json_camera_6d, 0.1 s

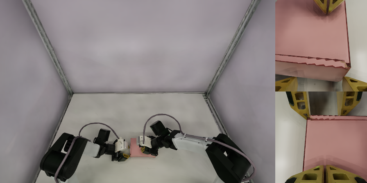R 31 338 801, -66 53 53, -1 -72 69, 0. L -59 361 824, 86 31 42, 10 69 -71, 45. Camera 861, 1 -70 -71
{"right": {"position": [0.031, 0.338, 0.801], "rotation": [-0.751, -0.451, -0.483, -0.014, -0.719, 0.695], "gripper": 0.000}, "left": {"position": [-0.059, 0.361, 0.824], "rotation": [0.508, -0.650, -0.565, 0.096, 0.695, -0.713], "gripper": 0.045}}

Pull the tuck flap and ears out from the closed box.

{"right": {"position": [0.045, 0.362, 0.811], "rotation": [-0.805, -0.436, -0.403, 0.001, -0.679, 0.734], "gripper": 0.000}, "left": {"position": [-0.060, 0.361, 0.823], "rotation": [0.507, -0.651, -0.565, 0.098, 0.694, -0.713], "gripper": 0.045}}
